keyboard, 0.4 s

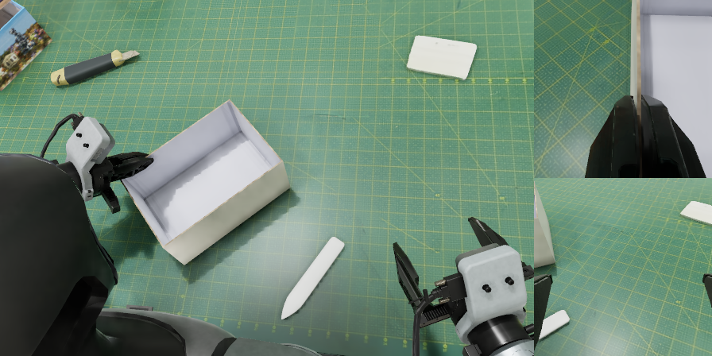R 95 527 154, -29 28 91, 96 7 29, 82. L -292 603 321, 67 57 48, 58 0 -81, 2. Camera 694, -16 90 41, 98 17 0

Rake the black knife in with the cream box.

L> a10 r78 w36 i20 e3 j12 x2
